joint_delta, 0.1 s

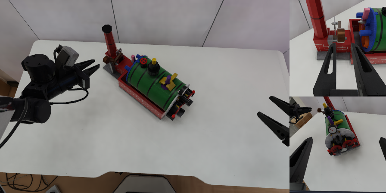R joints -23 94 -21 -54 68 8, 316 -301 279, 71 70 -11, 61 -68 -41, 97. L joints -6 122 -51 -48 -31 11, 482 194 194, 73 -58 -34, -62 -78 0, 24. Camera 146 11 729, 39 1 -92, 4 -100 0

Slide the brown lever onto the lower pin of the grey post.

L522441522530481509499
